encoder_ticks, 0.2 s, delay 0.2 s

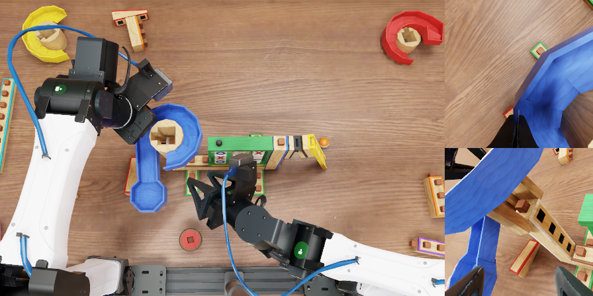R joints 70 69 28 19 22 48, 190 67 201, 66 68 -34, 41 -69 -60, 52. L joints -6 84 79 -67 13 37, 311 181 224, 27 -26 -93, -70 -71 0, 3. Camera 26 42 910, 31 -2 -95, -1 -100 2
2840,2828,2362,2267,2296,2595,52,1983,3003,2944,1287,2199,2468,3

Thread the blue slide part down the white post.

2840,2828,2362,2267,2296,2595,52,1952,3070,3020,1231,2141,2448,0
